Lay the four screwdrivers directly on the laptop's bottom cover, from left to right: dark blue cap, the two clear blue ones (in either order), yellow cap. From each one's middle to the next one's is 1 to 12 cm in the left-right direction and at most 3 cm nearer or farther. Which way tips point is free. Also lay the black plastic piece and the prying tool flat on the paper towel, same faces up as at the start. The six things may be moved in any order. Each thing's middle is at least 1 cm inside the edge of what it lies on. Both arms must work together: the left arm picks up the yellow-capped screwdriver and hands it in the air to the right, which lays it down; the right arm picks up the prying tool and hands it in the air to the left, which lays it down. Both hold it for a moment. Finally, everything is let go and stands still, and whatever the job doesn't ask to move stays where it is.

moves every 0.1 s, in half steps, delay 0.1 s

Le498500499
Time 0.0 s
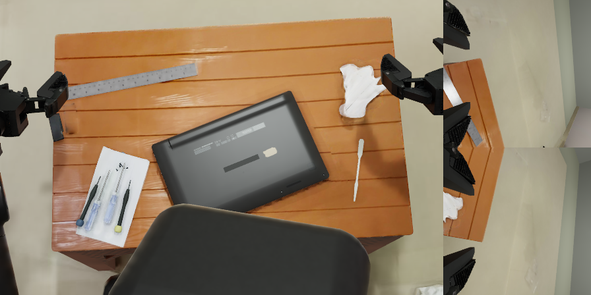C577 R582732352474556578595500532082e583694221 L422733344520557580597499477082e432694214

L500498498e490496492
L501496494501498504500e478492485
L504496489e469488474
L510498483501498504500e460482468
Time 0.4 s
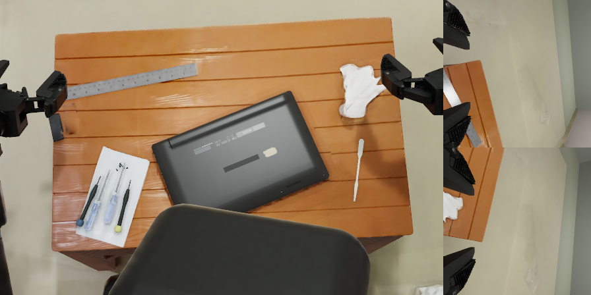C577 R582732352474556578595500532082e583694221 L422732344518557580598500478082e428693211

L515500476e452478464
L525506467497500503500e446472461
L531514458493498504500e442466462
L539520446490498502500e438460463
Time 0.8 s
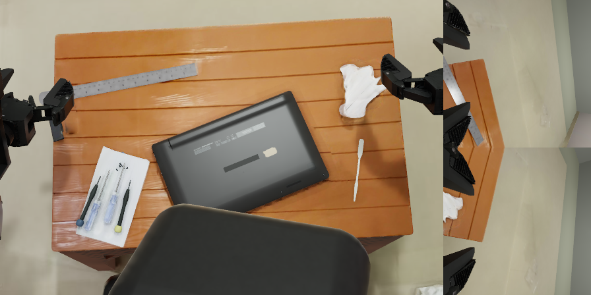C577 R582732352474556578595500532082e583694221 L424732339515557581598502481082e419688206

L547530429485500499500e438454463
L550536416480500501500e437450468
L551542404476500502500e438446474
L550544391471502501500e442444479
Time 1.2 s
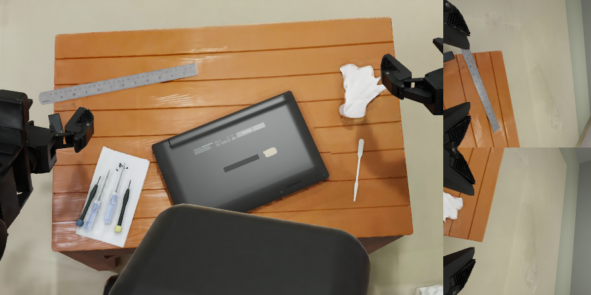C577 R582732352474556578595500532082e583694221 L433738323512567573599501484082e406678199

L548548380469502501500e446444482
L540544373468502503500e450444487
L537540370468502503500e455448492
L528532376468502505500e463454499
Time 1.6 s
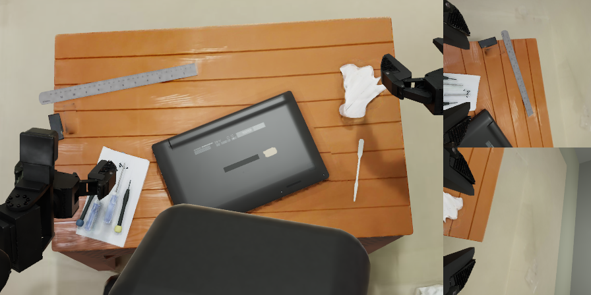C577 R582732352474556578595500532082e583694221 L440746302510580559599499484082e397669196

L522526386470502505500e469460501
L516518404477502506500e474468504
L512512427482502504500e482476504
L508508455488502503500e490486502
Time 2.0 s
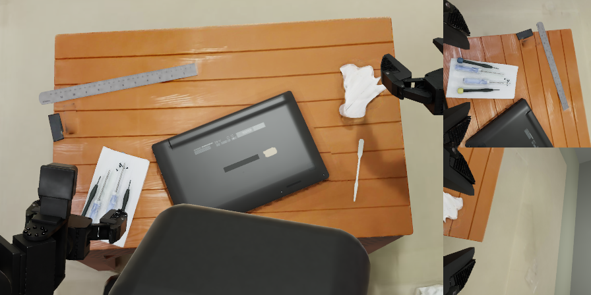C577 R582732352474556578595500532082e583694221 L444750280507590542599500484082e391661196

L502502481e497494503
L501500494
hold
hold
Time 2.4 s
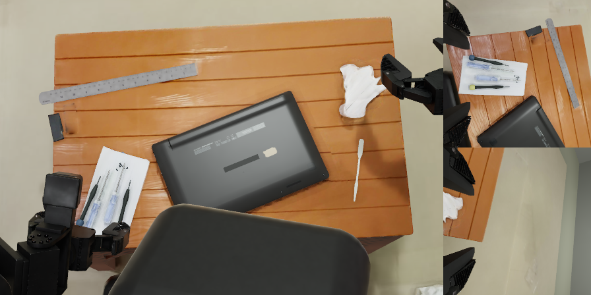C577 R582732352474556578595500532082e583694221 L444751278507591540599500483082e390660197

hold
L509516494501502504460
L517532486502502508460
L532554470503504512460
